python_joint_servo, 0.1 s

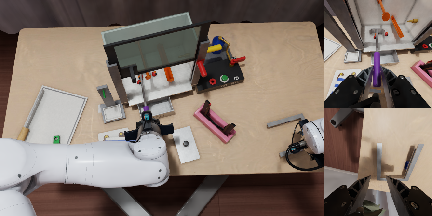R joints -37 -6 13 -101 -21 10 69, 330 -464 77, 6 -25 -96, 97 23 0, 36. L joints 10 -62 21 -112 -125 -17 77, 431 36 106, 64 6 -77, 11 -99 1, 18. Camera 174 7 990, 32 -2 -95, -5 -100 0
right.servo_j([-0.647, -0.110, 0.228, -1.760, -0.362, 0.178, 1.205])
right.gripper.move(0.036)
left.servo_j([0.168, -1.085, 0.370, -1.958, -2.183, -0.297, 1.348])
left.gripper.move(0.018)

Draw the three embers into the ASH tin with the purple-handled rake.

left.servo_j([0.144, -1.085, 0.419, -2.027, -2.181, -0.342, 1.366])
left.gripper.move(0.000)
